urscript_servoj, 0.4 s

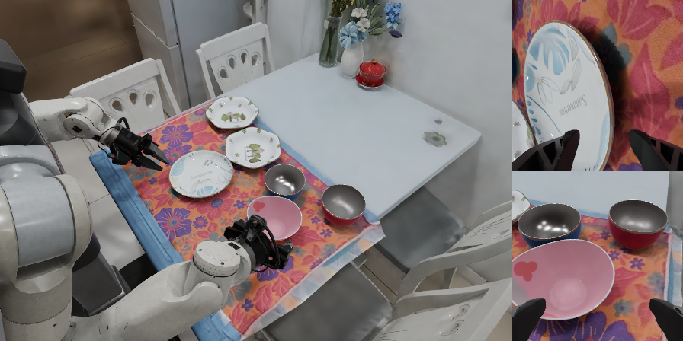R joints -114 -82 124 -133 -10 48 56, 356 -297 148, 78 24 -58, 30 -95 0, 82. L joints 127 -46 -94 -131 55 -20 -41, 306 153 65, 50 -50 -71, -50 50 -70, 38. Camera 66 -593 832, 43 52 -74, 77 -64 0
servoj([-1.9927, -1.4278, 2.1687, -2.3271, -0.1714, 0.8425, 0.9780]) # right
rq_move(0) # right
servoj([2.2080, -0.7967, -1.6446, -2.2813, 0.9609, -0.3538, -0.7133]) # left
rq_move(137) # left

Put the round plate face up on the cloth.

servoj([2.1242, -0.8226, -1.5470, -2.2134, 1.0121, -0.3466, -0.6985]) # left
rq_move(176) # left
